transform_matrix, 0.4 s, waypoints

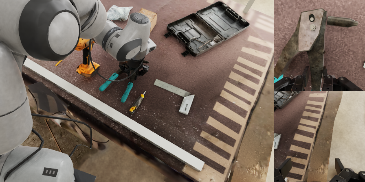R 345 -470 395, 49 -2 -87, -4 -100 1, 88. L 548 132 36, -1 1 -100, 14 -99 -1, 32. Camera -2 0 854, 50 9 -86, 30 -95 7
right matrix: 0.872 -0.036 0.489 0.345 -0.028 -0.999 -0.022 -0.470 0.489 0.006 -0.872 0.395; gripper: 0.088
left matrix: 0.990 0.143 -0.007 0.548 0.143 -0.990 0.009 0.132 -0.006 -0.010 -1.000 0.036; gripper: 0.032

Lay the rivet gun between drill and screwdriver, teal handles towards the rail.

left matrix: 0.994 0.110 0.006 0.553 0.110 -0.994 0.009 0.125 0.007 -0.009 -1.000 0.028; gripper: 0.000
